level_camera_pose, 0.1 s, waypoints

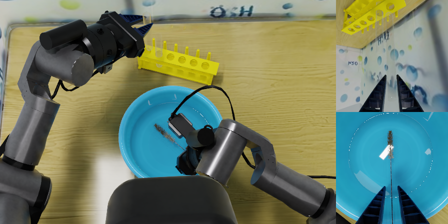R 62 1217 290, -20 96 20, 73 0 69, 23. L -52 1048 572, 57 57 59, -71 -2 71, 19. Camera 1295, 0 95 32, 100 0 0
R515804323480596520573500569023 L487762393557557559429498571019

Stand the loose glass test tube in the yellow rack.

R516804322481596519573501569024 L486762393557557559429498570000
